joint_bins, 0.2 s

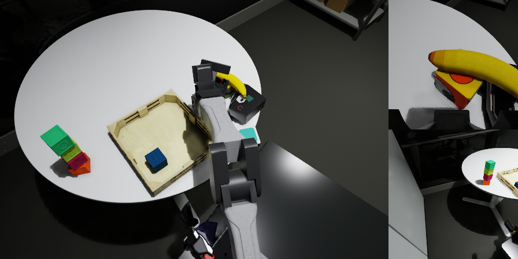R joints -39 156 133 -20 23 19, 474 -456 44, 28 -72 -63, -93 -37 1, 42. Camera 160 12 767, 33 -39 -86, -75 -66 1

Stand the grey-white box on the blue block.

131 121 125 126 127 129 131
